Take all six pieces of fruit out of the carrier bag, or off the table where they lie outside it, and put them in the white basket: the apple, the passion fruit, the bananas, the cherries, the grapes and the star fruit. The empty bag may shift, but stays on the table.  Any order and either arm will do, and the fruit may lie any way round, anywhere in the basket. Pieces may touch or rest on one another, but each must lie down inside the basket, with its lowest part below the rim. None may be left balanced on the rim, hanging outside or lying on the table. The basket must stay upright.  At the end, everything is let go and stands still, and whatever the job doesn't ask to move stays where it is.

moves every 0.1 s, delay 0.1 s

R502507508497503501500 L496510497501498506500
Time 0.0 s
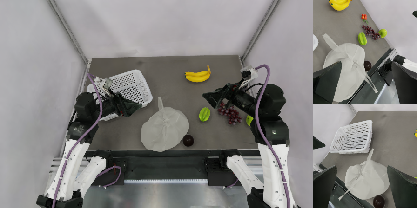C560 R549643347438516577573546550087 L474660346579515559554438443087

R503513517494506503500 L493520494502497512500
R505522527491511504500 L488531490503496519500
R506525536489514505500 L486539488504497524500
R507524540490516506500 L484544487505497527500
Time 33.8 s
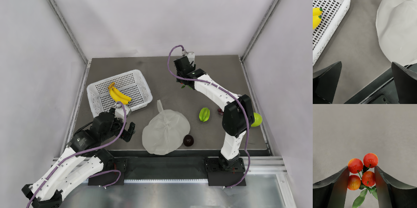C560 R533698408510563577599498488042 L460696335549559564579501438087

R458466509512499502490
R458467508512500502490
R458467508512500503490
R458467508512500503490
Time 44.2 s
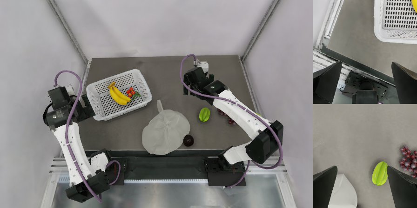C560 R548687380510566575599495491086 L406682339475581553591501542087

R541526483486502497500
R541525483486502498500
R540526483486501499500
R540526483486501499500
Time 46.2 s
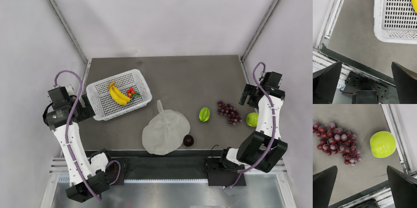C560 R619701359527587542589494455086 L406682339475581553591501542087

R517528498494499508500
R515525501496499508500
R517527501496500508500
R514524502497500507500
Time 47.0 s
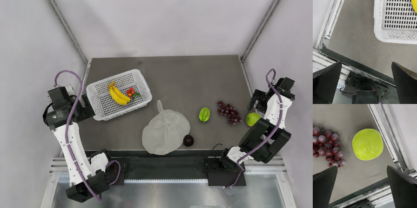C560 R629709355524591535586497450086 L406682340475581553591501542087

R507521504498499506500
R506519505499499505500
R506520504499498506500
R506521504498498506500
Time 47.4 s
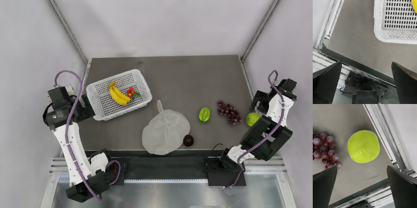C560 R632711355524591534585497448086 L406682340475581553591501542087

R504520504498498506500
R501518504498498506500
R499514505499498505500
R499514505499498505500
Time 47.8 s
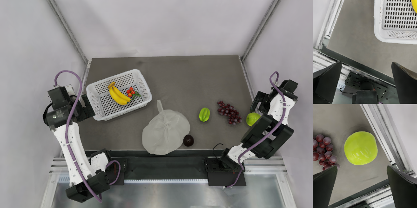C560 R633713354523592533585497448086 L406682340475581553591501542087

R499514505499498505500
R499514505499498505500
R499512504499498504500
R499507503500498503500
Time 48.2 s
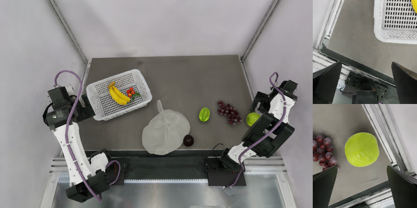C560 R633715355520593532586499448086 L406682340475581553591501542087

R499502502
hold
hold
hold
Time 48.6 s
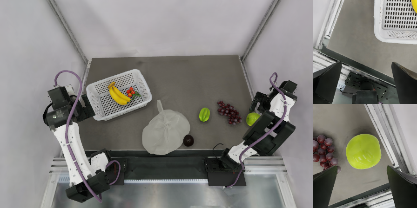C560 R633716356518593533586501450086 L406682340475581553591501542087

hold
R501510500
R502521501
R502534501
R501543498
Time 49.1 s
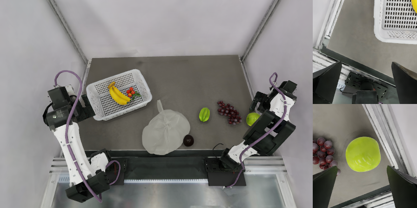C560 R634718357519592534587501450086 L406682340475581553591501542087

R500534498
R502528500
R502522502
R501523500
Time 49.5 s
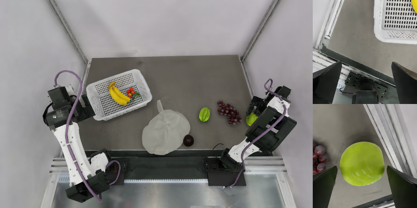C560 R634728356518593532586501450086 L406682340475581553591501542087

R499523498
R498517498
R499514498
R498513498
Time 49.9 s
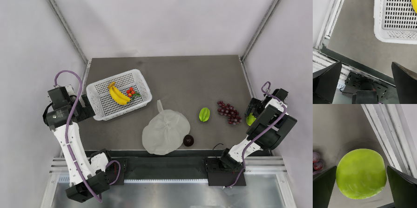C560 R635733357518593533586501450086 L406682340475581553591501542087

R497515496
R496516495
R495516495
R496514495
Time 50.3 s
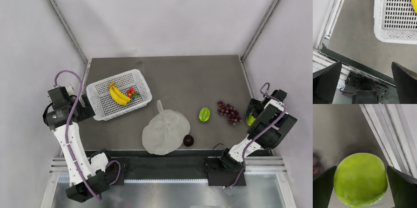C560 R635736357519592534586501450086 L406682340475581553591501542087

R496511495
R496508495
R496506495
R495506495
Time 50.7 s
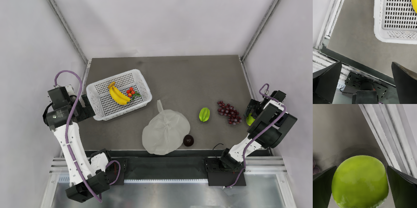C560 R635737357519592534586501450086 L406682340475581553591501542087

R495506495
R497504496
R499502498499501500460
R500501500499501500460
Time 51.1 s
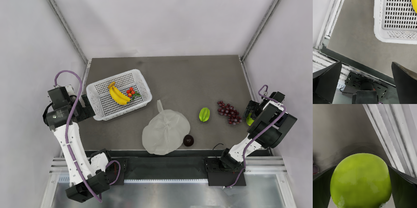C560 R634739356518593533586501450081 L406682340475581553591501542087

R500501500500501500460
R500500500500501500460
R500500500500501500460
R500500500500501500460
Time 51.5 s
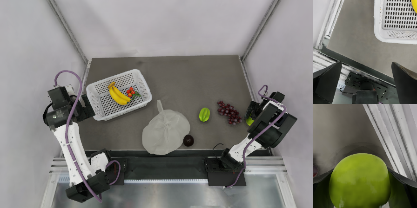C560 R634739356518593533586501450071 L406682340475581553591501542087

R500489500500500500490
R500479500499499500490
R494463499499494500490
R489448500499490500490
R480440500501486499490
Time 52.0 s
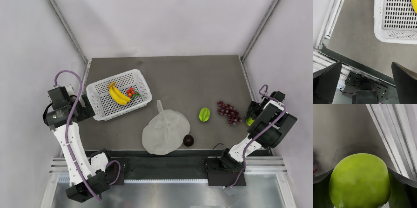C560 R633737355516594531587501450070 L406682340475581553591501542087

R471440500501484499490
R460451497500483501490
R456459495498483502490
R456465493498484502490
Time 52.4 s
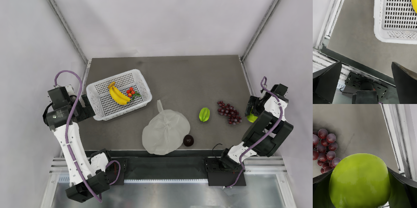C560 R626722355514593533592500461070 L406682340475581553591501542087

R457466494499485502490
R456467494500486501490
R456467495500487501490
R456469495500488501490
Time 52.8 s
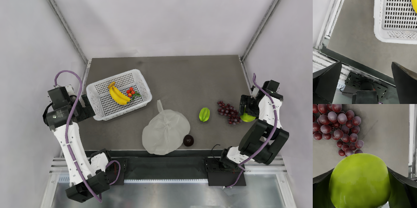C560 R614716354508594533597501475070 L406682340475581553591501542087

R456471494500489500490
R457473493500491500490
R457475491500491500490
R458476491500492500490
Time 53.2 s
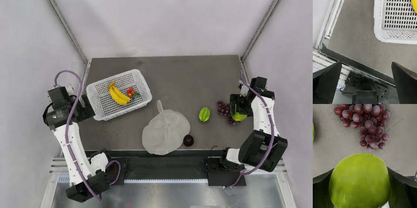C560 R599710353501594533600502490070 L406682340475581553591501542087

R459476491500493499490
R459477492500493499490
R459478492500494499490
R460479492501494499490
